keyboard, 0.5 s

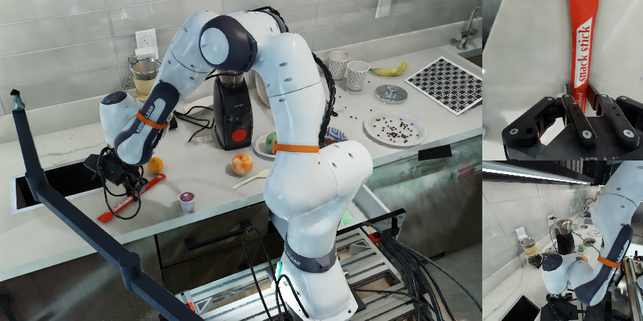R -332 954 996, -1 100 0, -80 -1 60, 28. Camera 966, 0 64 77, 100 0 0

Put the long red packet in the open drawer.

> r1 x28
